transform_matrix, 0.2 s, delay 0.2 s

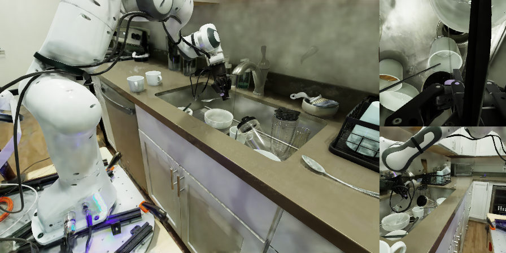R 682 66 9, 2 -45 -89, 100 3 0, 19. Camera -18 -491 345, 55 66 -50, 77 -64 0
matrix: -0.030 0.999 0.016 0.682 0.893 0.034 -0.448 0.066 -0.449 0.001 -0.894 0.009; gripper: 0.019

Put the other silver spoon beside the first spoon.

matrix: -0.022 1.000 0.001 0.587 0.903 0.020 -0.430 0.064 -0.429 -0.009 -0.903 0.061; gripper: 0.000
